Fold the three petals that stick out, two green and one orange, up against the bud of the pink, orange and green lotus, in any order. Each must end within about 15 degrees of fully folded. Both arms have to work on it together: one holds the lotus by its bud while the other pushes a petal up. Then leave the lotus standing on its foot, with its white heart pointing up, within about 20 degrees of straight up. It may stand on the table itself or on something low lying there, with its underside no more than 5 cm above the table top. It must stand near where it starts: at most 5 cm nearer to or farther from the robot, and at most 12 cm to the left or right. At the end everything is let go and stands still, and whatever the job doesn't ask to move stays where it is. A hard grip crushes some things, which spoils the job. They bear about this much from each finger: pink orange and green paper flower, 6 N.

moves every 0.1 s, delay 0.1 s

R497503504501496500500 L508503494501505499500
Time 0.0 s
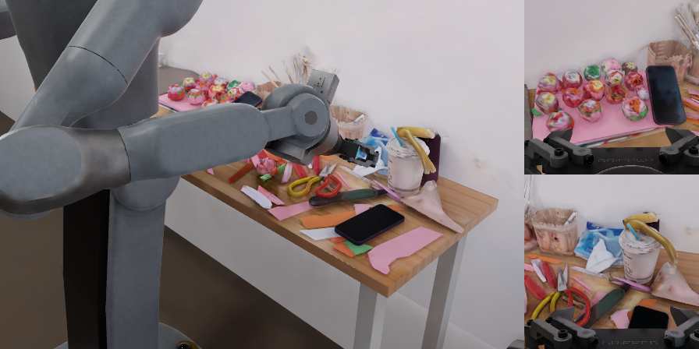C530 R538625487542559569585501448102e430581390 L418622612571557542551500414102e313574507

R494506509501492500500 L515506488501510499500
R492510513501488500500e525492483 L523511480501515498500e486491526
R490512516502485500500e532492481 L529513476502518497500e486493533
R486517518502482501500 L534518470502522497500
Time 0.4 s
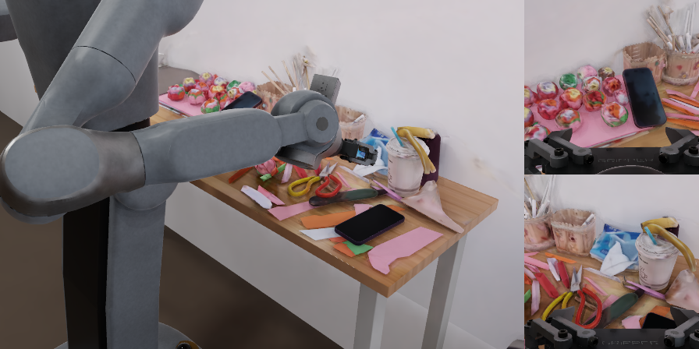C530 R535627493530556577593502462102e438580387 L428625604580553529533501406102e310573516

R485518520502480501500 L538519468502524497500
R485518523502478500500 L543521464502527497500
R485519523502477500500 L546522462503528496500
R484520524503476500500 L547523460503529496500
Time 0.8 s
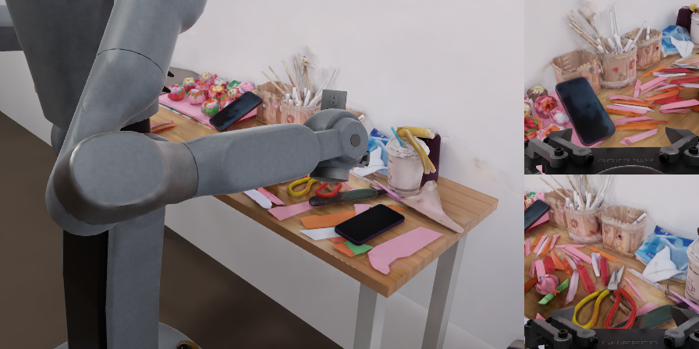C530 R527634502504553585600503493102e456581384 L446632590588548499496505400102e311577537

R485521525503476500500 L548525458503530496500
R485521525502477500500 L548525459503529496500
R485520525502477500500 L548526459503529497500
R486519523503478500500 L547524461503527497500
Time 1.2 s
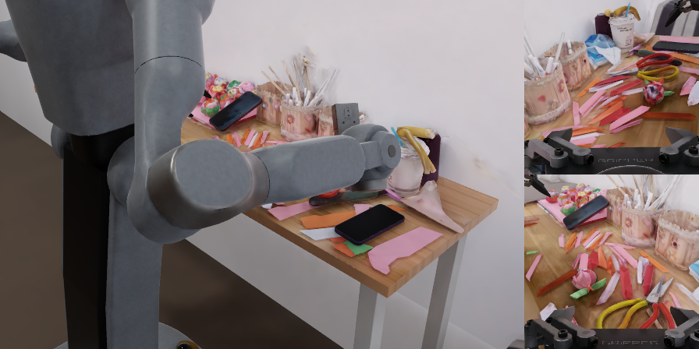C530 R520641513475549583596503528102e477585388 L466641571582543463455510412102e325588561

R488518522503479500500 L545523464503525496500
R490517519502481500500 L541521466502523497500
R492514518502483499500 L537519471502520498500
R494511515501487499500 L530515478502516498500
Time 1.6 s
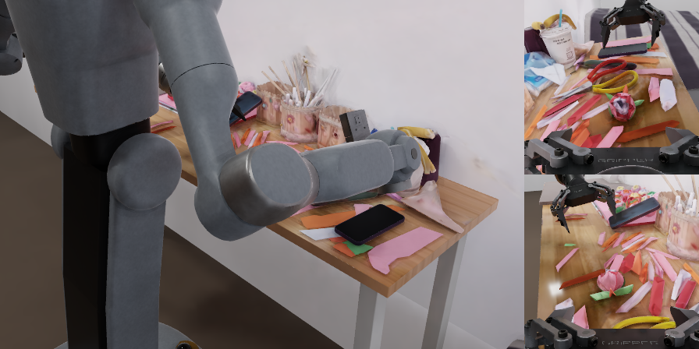C530 R514647520452546575584500554102e493591398 L483649557567542439428517432102e346601573

R494509513501490500500e525502518 L523514481501512498500
R497505507501495500500e517497508 L512509491501506499500
R500503501 L503504498
hold
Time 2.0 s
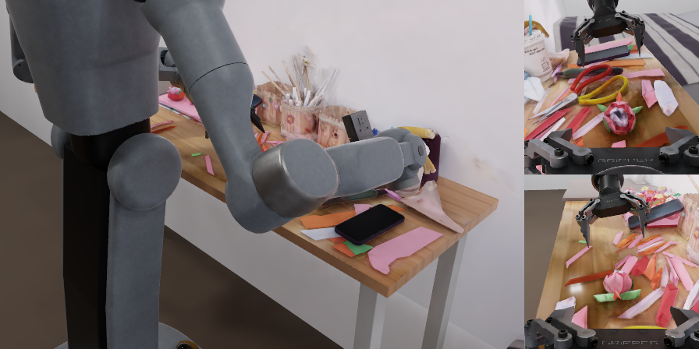C530 R513649523446545571580500561102e499592403 L489652553561541433422519440102e359606575

hold
hold
R500500500500500500460 L501502499500501500468
R500500500500500500460 L502503498500501501468
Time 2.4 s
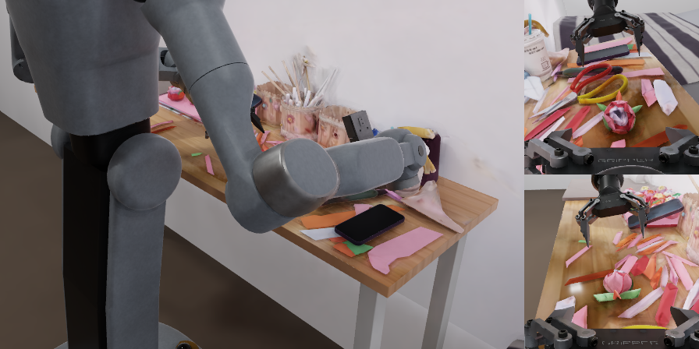C530 R513649523446545571580500561093e500592403 L489652553561541432422519441094e359606575

R499501500500500500460 L505505495500501501477
R499501501500500500460e509491497 L506506492500501500494
R499501501500500500460e511489496 L508508490500501500500
R499502499499499500460 L510510488500501500500
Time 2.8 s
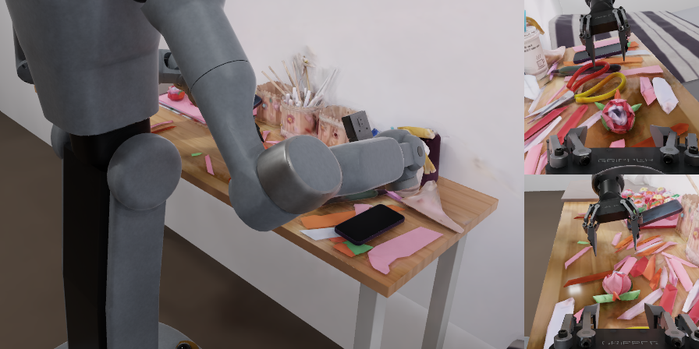C530 R513650524446545571580500560034e501591402 L491655550560542432421519442071e362607575

R498501500500500500466 L513510486500502500481
R499500501500500500479 L514511484500502500481
R498501501500500500494 L514510484500501500487
Re506495499 L513510484
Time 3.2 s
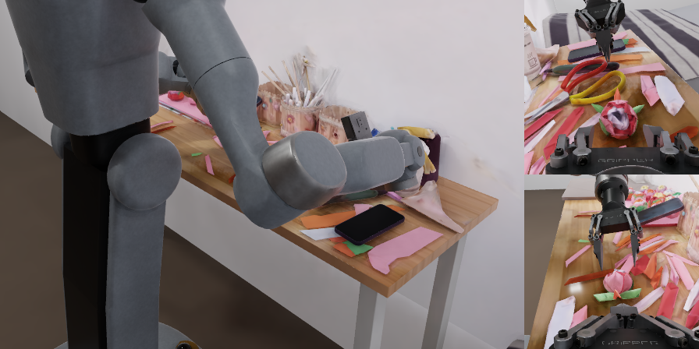C530 R512650524446545571580500560000e502589402 L496659544558543431419519444053e367609573

Re507494499 L511508487
L510507489
L506504494
L502501497
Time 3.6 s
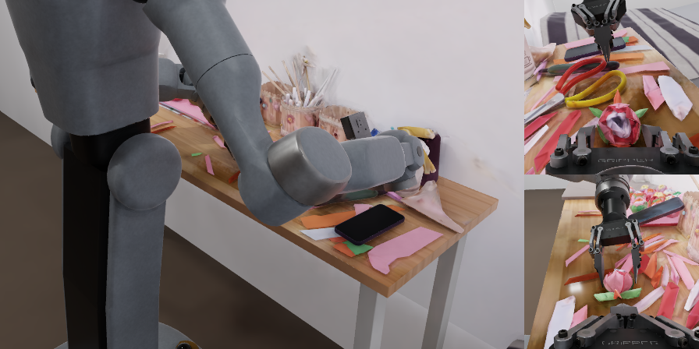C530 R512650524446546571580500560000e504588402 L500662540558542430419519444053e370611571

hold
hold
R500500501500500500509 L501499500500499500495
L501498500500499500495
L500498499500500500495
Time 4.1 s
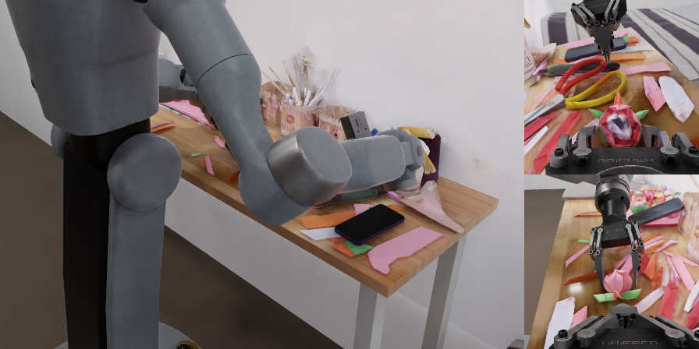C530 R512650524446545571580499560000e504588402 L500662540558542431419519444049e370611570

L501498500500500500495
L500499501500500500495
L500499501500500500495
L500499501500500500495
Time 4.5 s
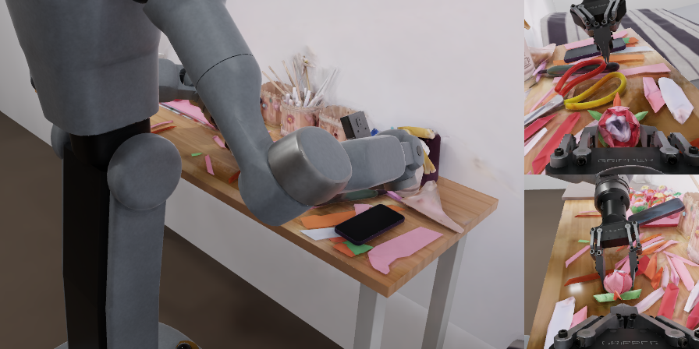C530 R512650524446545571580500560000e504588402 L500662540558542430419519444043e370611570

L501499501500500500495
L501500501500500500495
L500500500500500500495
L500500500500500500495
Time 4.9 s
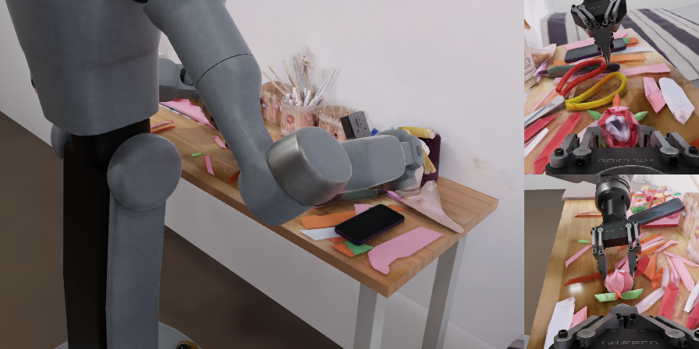C530 R512650524446545571580500561000e504588402 L500661540558542431419519444038e371611570

L500500500500500500495
L500500500500500500495
hold
hold
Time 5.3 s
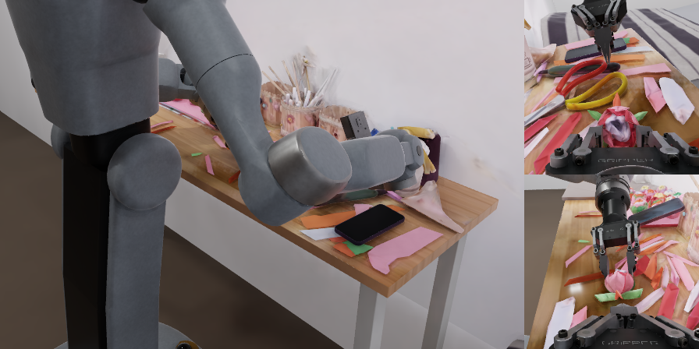C530 R512650524446545571580500560000e504588402 L500661540558542431419519444035e370611571

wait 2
R503499500 L500494500501499501500
R506499501 L500487500501499502500
R506501506 L500481500503499507500
R505503510e508503509 L499480500505498512500
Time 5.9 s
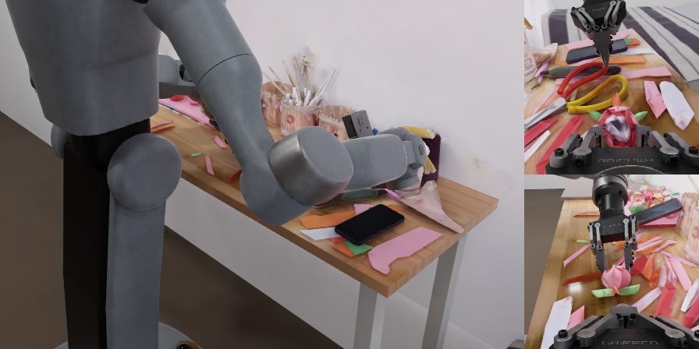C530 R514650525446545571580499560000e504589403 L499658540556547432419514443035e371611572

R498508516e506506512 L501480499507497514500
R493512520 L499486497508497515500
R488512520 L499491497507498513500
R487511518 L500495497505499510500
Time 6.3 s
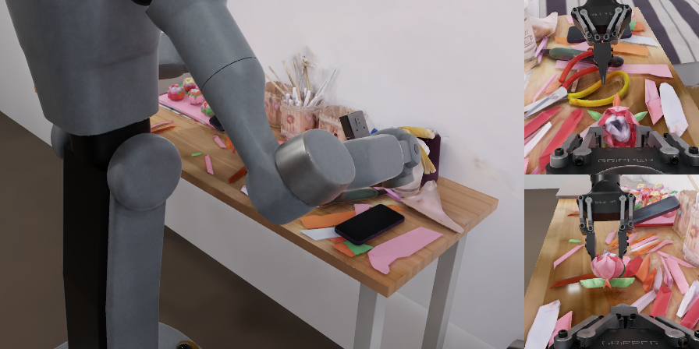C530 R511654533446545571580500560000e505592408 L499653541547565441421503439035e374609576

R493507510 L501498497503500505500
R497502503 L501498497e503496507
Le499497505
hold
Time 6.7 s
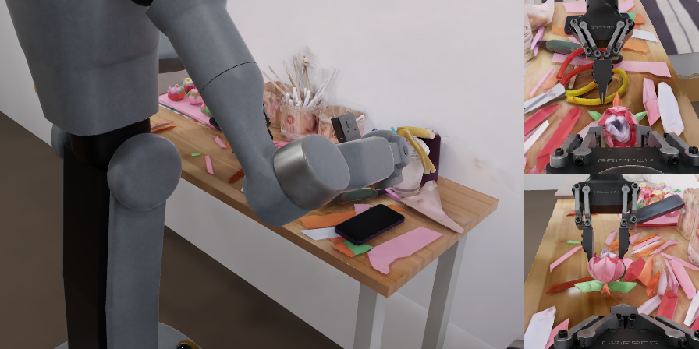C530 R509655535446545571580500561000e505595410 L499652540544568442420501439035e377608579

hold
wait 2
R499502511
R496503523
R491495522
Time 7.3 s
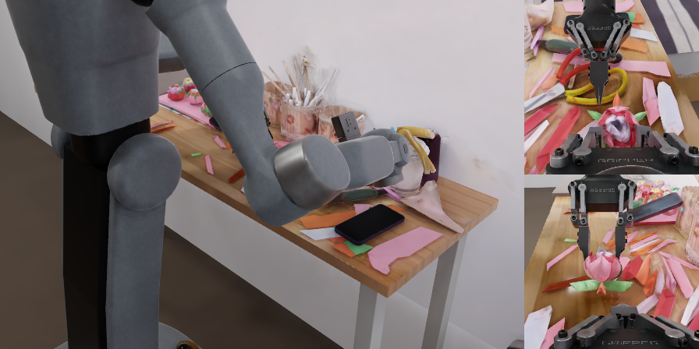C530 R509656539447546571580500560000e505595411 L499652540544568442420500439035e377608579

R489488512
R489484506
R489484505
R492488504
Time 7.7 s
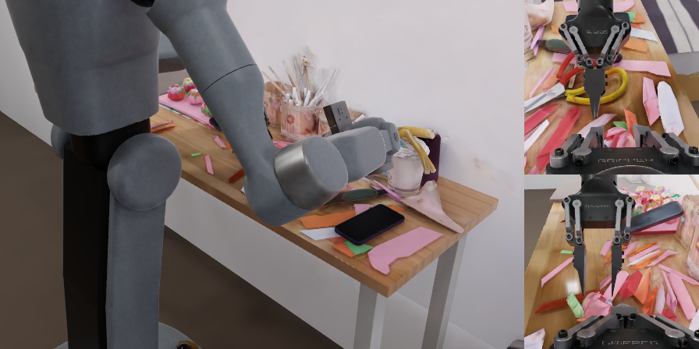C530 R505651543447546571580500560000e505597413 L499652540544569442420501439032e377608579

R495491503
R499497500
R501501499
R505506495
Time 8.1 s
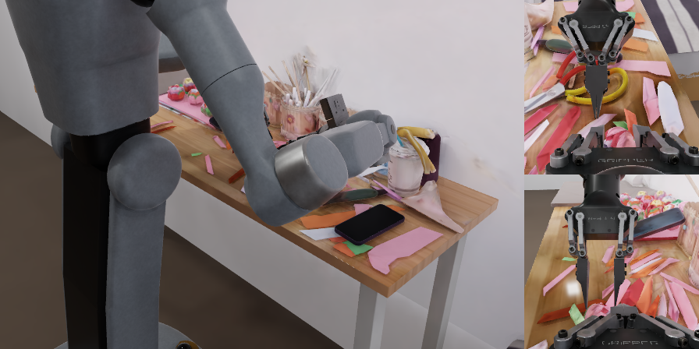C530 R504649543446546571580499560000e505596412 L499652540544569442420501439032e377608579

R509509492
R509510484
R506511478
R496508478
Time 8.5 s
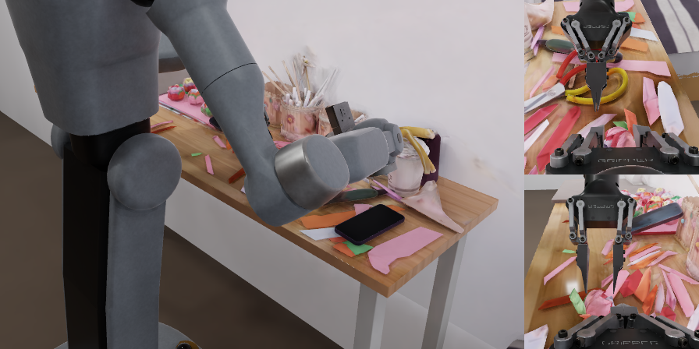C530 R508653538446545571580499561000e505595410 L499652540544569442420501439032e377608579

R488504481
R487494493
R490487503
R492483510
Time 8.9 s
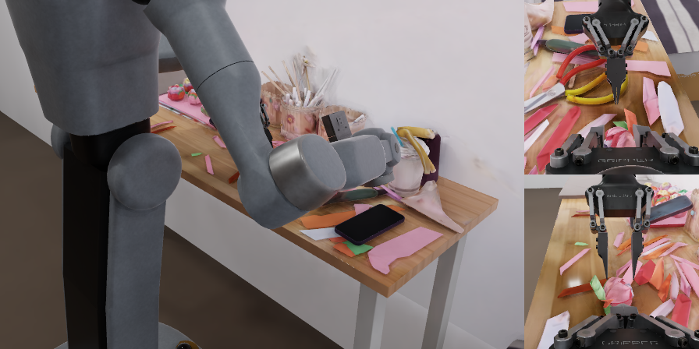C530 R504652534446546571580500560000e503593406 L499652540544569442420501439032e377608579

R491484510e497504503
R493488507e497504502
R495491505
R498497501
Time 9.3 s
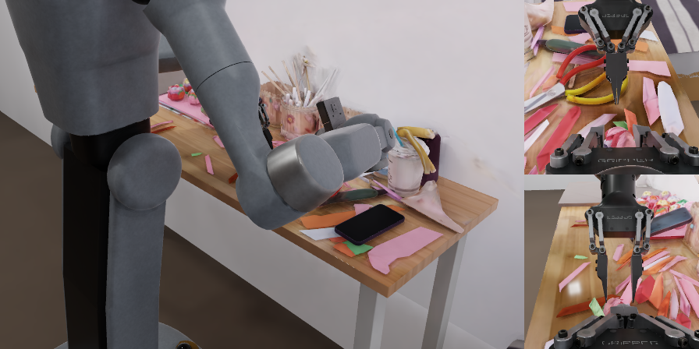C530 R502648537446546571580500560000e502593406 L499652540544569442420501439032e377608579

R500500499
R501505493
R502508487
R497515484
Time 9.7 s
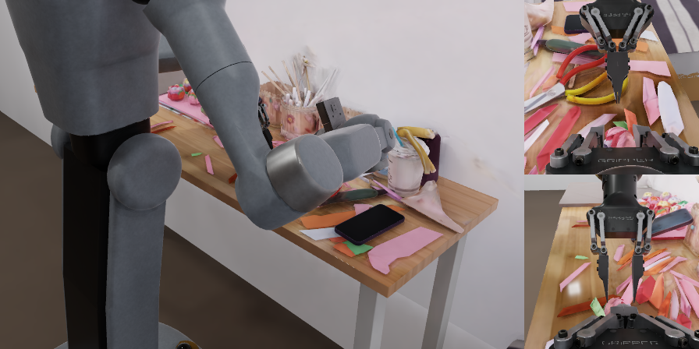C530 R502649535446545571580499561000e502593405 L499652540544569442420501439032e377608579

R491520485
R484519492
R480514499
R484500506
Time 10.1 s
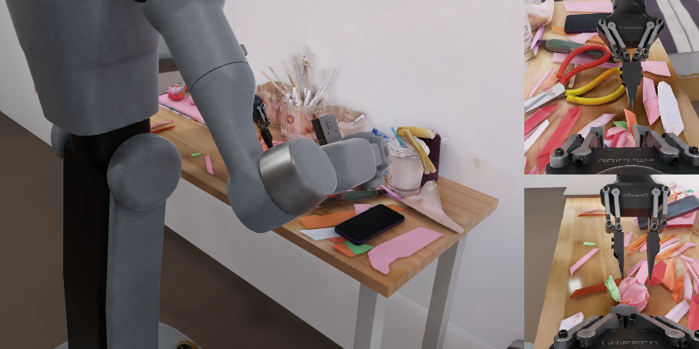C530 R498656531447546571580499560000e500592403 L499652540544569442420501439032e377608579

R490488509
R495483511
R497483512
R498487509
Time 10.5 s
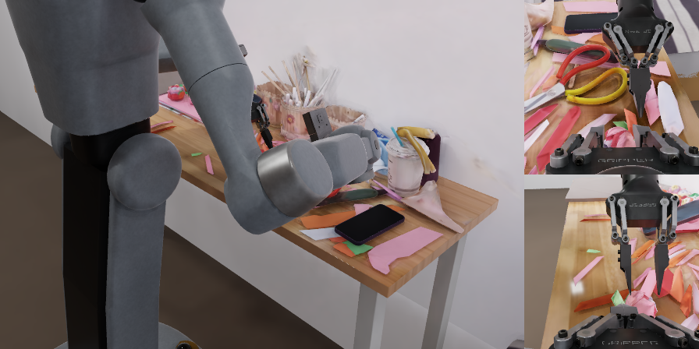C530 R495652535446546571580500560000e499593404 L499652540544569442420501439032e377608579

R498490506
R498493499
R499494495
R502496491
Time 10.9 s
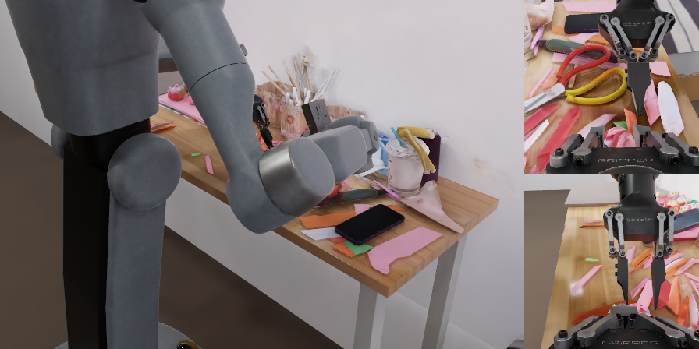C530 R495649535446546571580500560000e500592403 L499652540544569442420501439032e377608579

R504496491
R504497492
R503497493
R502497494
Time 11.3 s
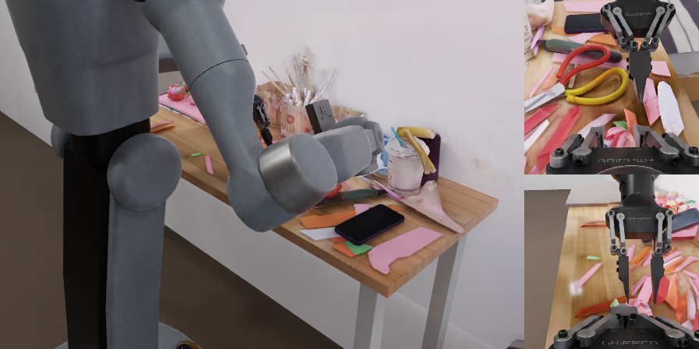C530 R497648532447546571580500560000e500590401 L499652540544569442420501439032e377608579

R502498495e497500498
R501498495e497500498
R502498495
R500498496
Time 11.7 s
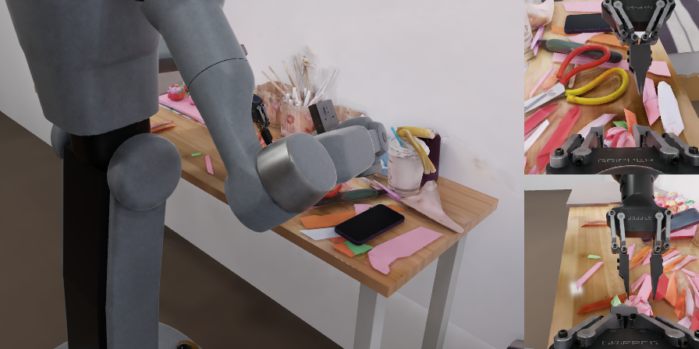C530 R498647530447546571580500560000e499589400 L499652540544569442420501439032e377608579

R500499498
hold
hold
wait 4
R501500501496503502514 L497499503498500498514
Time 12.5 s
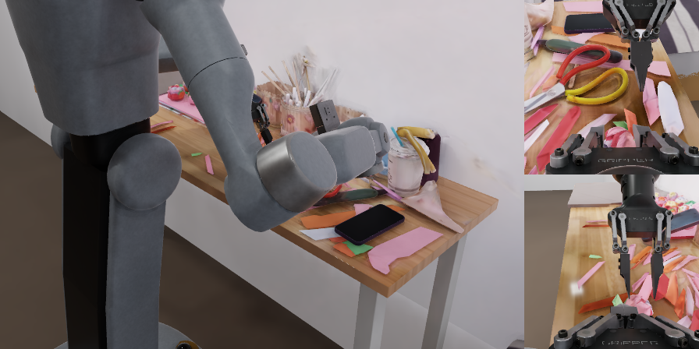C530 R498647530446545571580500560000e499589399 L499652540544569442420501439032e376608579

R502499502492507503510 L494497506497500495514
R503498503488511503516 L491497512497500492524
R503498503485514504510 L489495513496501490517
R503497504483516505517 L487497516495501489525
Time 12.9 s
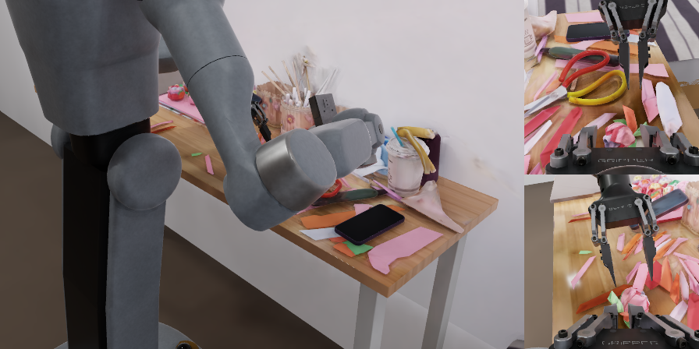C530 R500647530455555570588514546017e499588398 L496650543551560438420506441057e369607578

R502497506481517506513 L487499517495501488517
R501497508480518506518 L487503517495500489525e477494499
R500496511480519506512 L487504516495500490517e481495499
R499499508479518505518e598415520 L489506514496500492525
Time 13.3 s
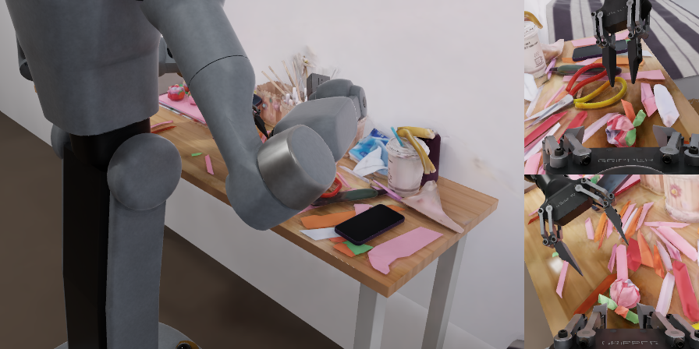C530 R500645535465568565593532516038e507583401 L491650549559546434421516441085e361606577

R504509498473520505512e595413535 L492505511497500494517
R506514492470522506518e578425545 L495503506498500497511
R509515490469523505512e559446547 L498502503
R510513490473520503518e541465542
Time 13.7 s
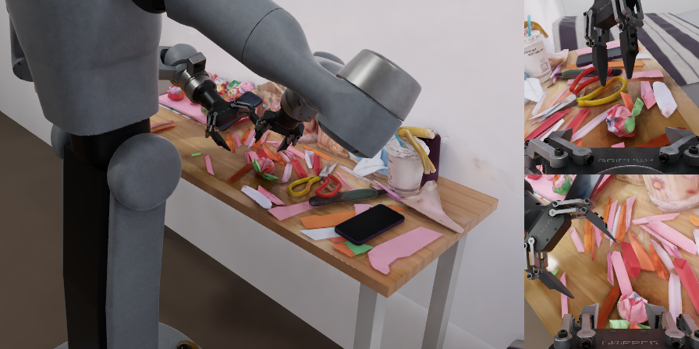C530 R499647539471580553590541487058e530565411 L489651552561541433422519441101e358605576

R507509493479515502512e527481535
R502503498490506500508
hold
hold
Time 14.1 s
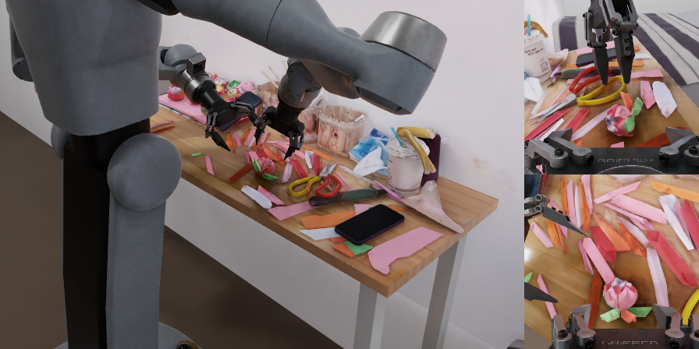C530 R501649537476588541587538468069e538559421 L489651552561541432422519441101e358605576

hold
hold
R499502502499500501495
R499505503499499501495
R499509505499499501495
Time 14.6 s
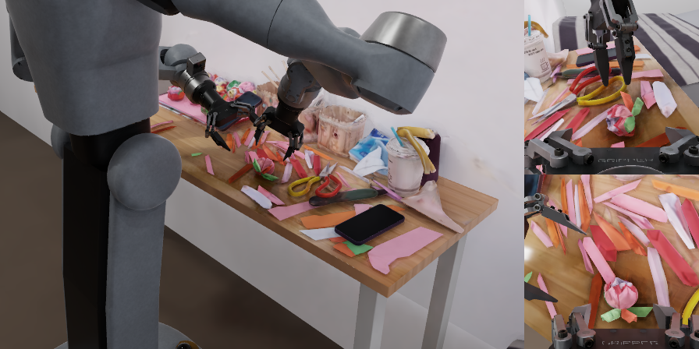C530 R500650538475588541587539469066e539559422 L489651552561541432422519441101e358605576

R498512505498500501495e509495516
R496515506498500501495e510493520
R497516507498499500495
R497517507499499500495
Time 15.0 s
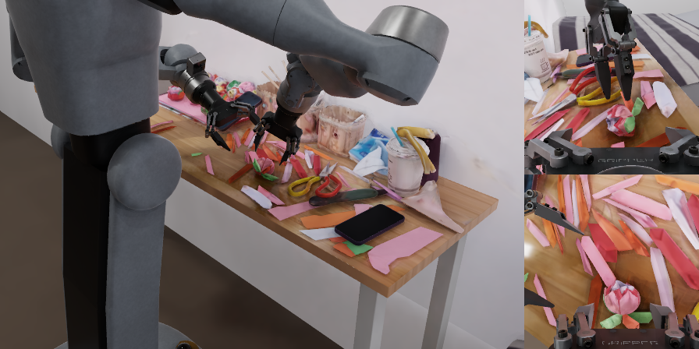C530 R499655540474589538586539468060e541559428 L489651552561541432422519441101e358605576

R496517507500500500495
R496515505500500500495e506497515
R496512504499500501495e507492516
R500506502499500500495
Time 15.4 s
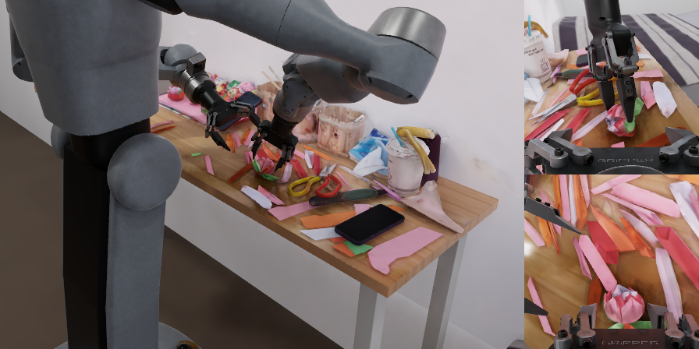C530 R497661543473589538586540468054e542560433 L489651552561541432422519441101e358605576

R502502501500500499495
hold
hold
hold
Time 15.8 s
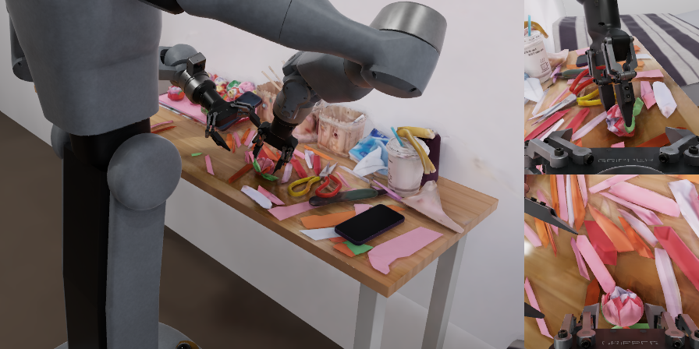C530 R497661543474589538586539468050e543559435 L489651552561541432422519441101e358605576

hold
R500500500500500500495
R500500500500500500495
R500500500500500500495
R500500500500500500495
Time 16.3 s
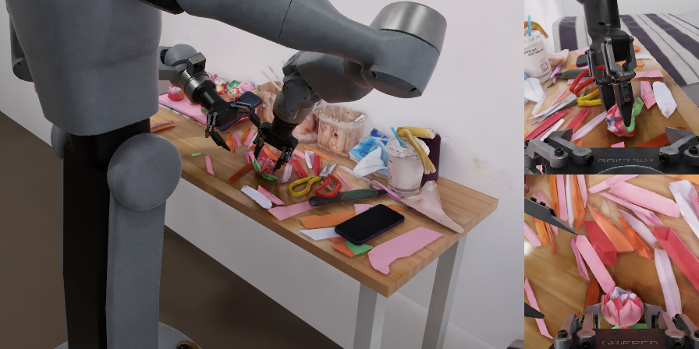C530 R497661543474589538586539468045e543559435 L489651552561541432422519441101e358605576

R500500500500500500495
R500500500500500500495
hold
hold
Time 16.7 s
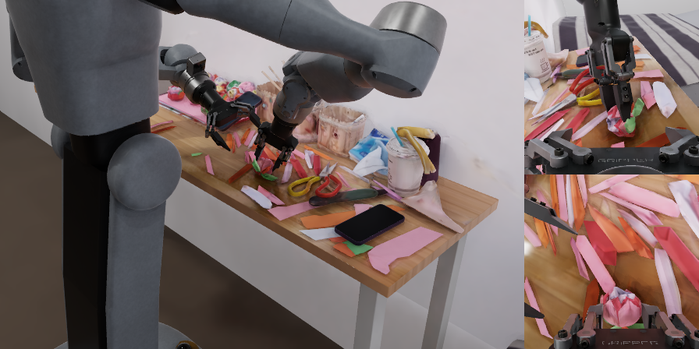C530 R497661543474589538586539468039e543559435 L489651552561541432422519441101e358605576

hold
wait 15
R500496500
R500492500
R500492500504496495500
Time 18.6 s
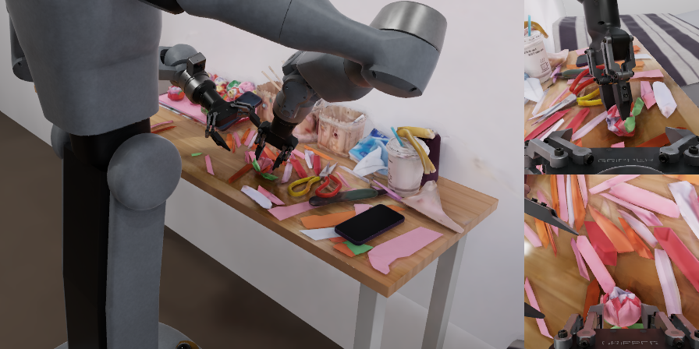C530 R497660543474589538586539468039e543558435 L489651552561541432422519441101e358605576

R501494501507492490500e504487499
R497495499508490489500e504486500
R498496498507489488500
R498497497507490488500
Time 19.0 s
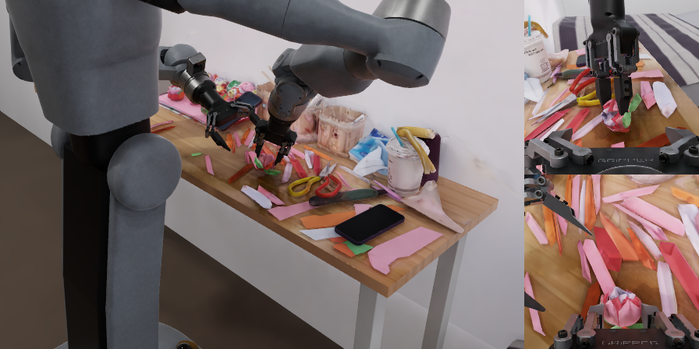C530 R498658544484588545595526484039e544555434 L489651552561541432422519441101e358605576

R497497498508490488500
R497499498508490488500
R497500497507490488500e501495498
R497501497507490489500e501495499
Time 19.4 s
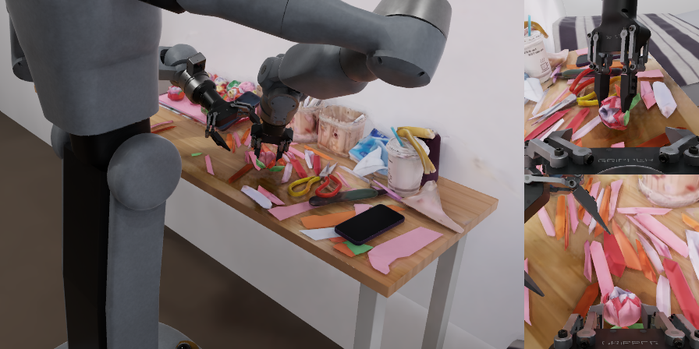C530 R498657544493584554600509500039e544554432 L489651552561541432422519441101e358605576

R498500498508490488500
R499502498507490488500
R498503497507490488500
R499504497507490488500
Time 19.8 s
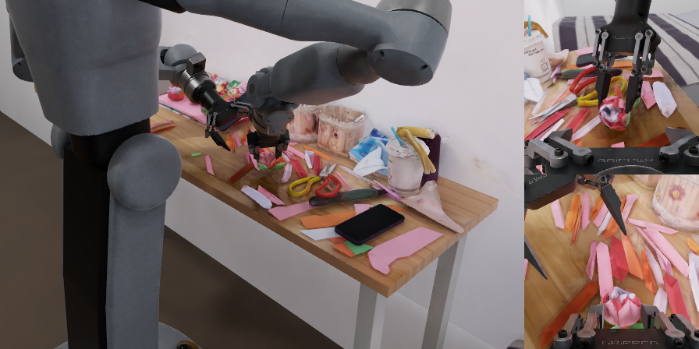C530 R499656545499577564598489515039e544553431 L489651552561541432422519441101e358605576

R498505496507490489500
R499505497507491488500
R501507496507491488500
R499508497507490488500
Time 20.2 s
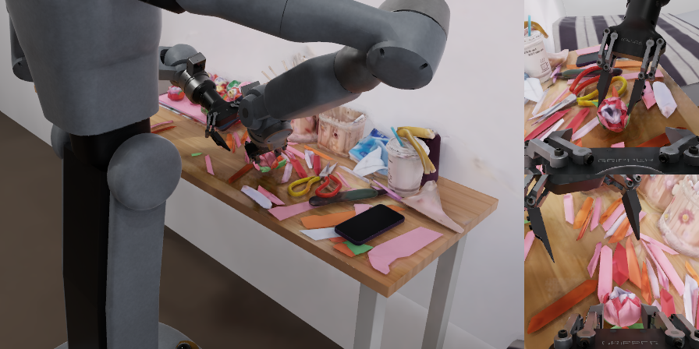C530 R498657544502569573591469527039e543554431 L489651552561541432422519441101e358605576

R500509497507491488500e496509497
R499509497503495493500e497509497
R501510496
R503505500
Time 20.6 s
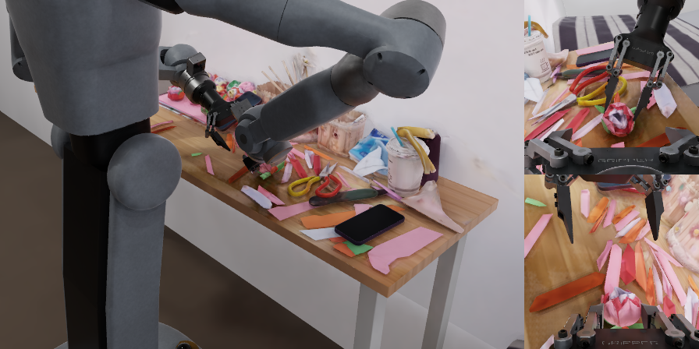C530 R498660543503564577585458532039e542557430 L489651552561541432422519441101e358605576

R501503501
hold
hold
hold
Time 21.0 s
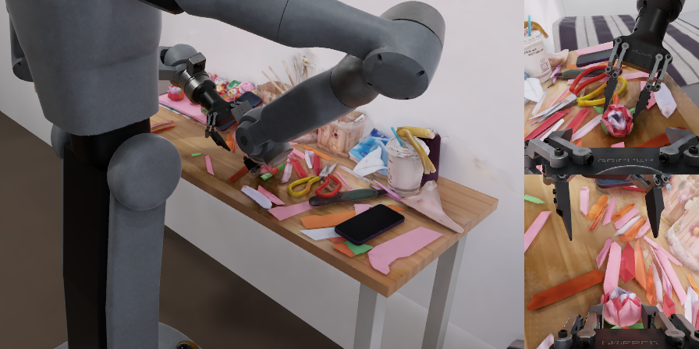C530 R498660544503564577585458532039e542557430 L489651552561541432422519441101e358605576

hold
R501501500500500500510
R500501500500500500510
R500501499500500500507
hold
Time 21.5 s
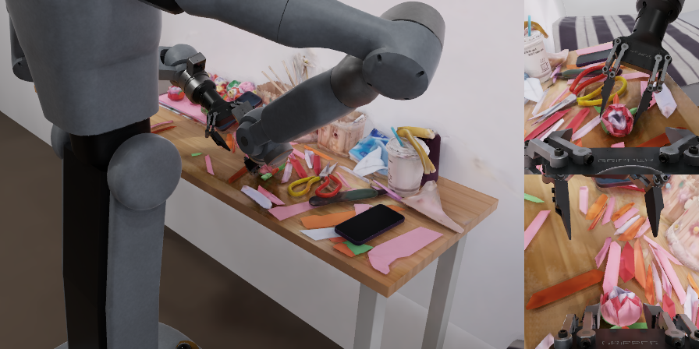C530 R498661544503564577585458532048e542557430 L489651552561541432422519441101e358605576

hold
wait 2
R500496495
R500492491
R498485483
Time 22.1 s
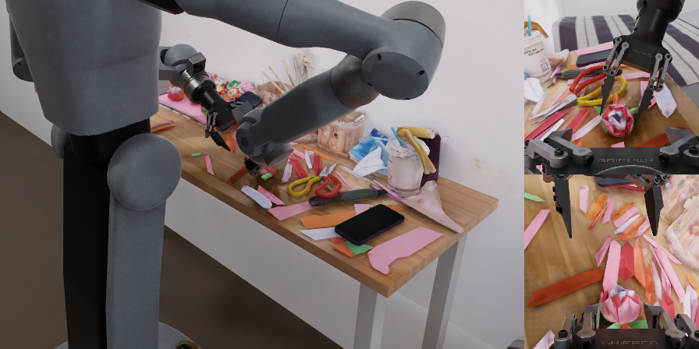C530 R498660542504564577585457532048e542555427 L489651552561541432422519441101e358605576

R498480478
R499481476501495508500
R500481478502490516500
R515485480502490516460
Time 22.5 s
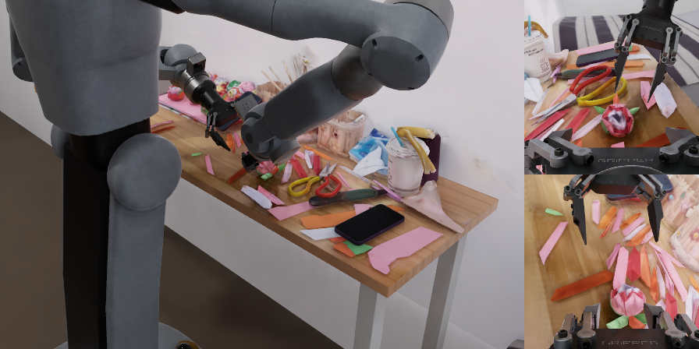C530 R495652533488562577586468539048e539547417 L489651552561541432422519441101e358605576

R521489483502490516460
R527495486502490516463
R532498489502490516482
R538504492502489515500e509510516
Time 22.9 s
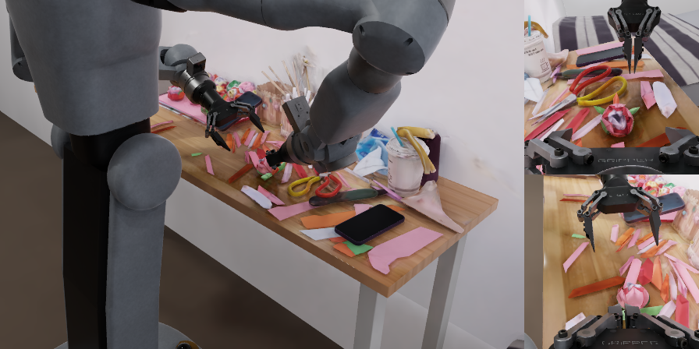C530 R501648526460553575584490553000e537542411 L489651552561541432422519441101e358605576

R541508494502489515500e513519528
R530509497501495508500
R515508499
hold
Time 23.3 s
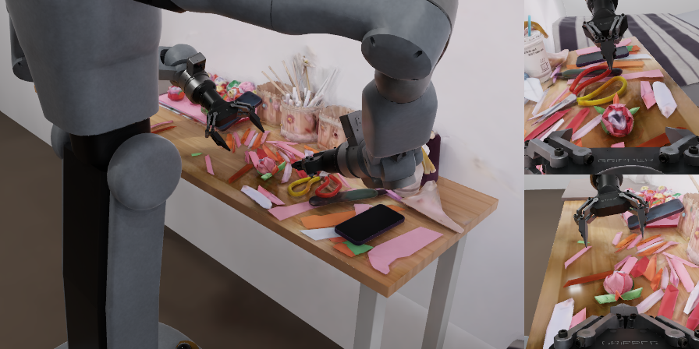C530 R512650525447546571580500560000e539546417 L489651552561541432422519441101e358605576

hold
hold
hold
L501502499500500500469
L502504498500500500469
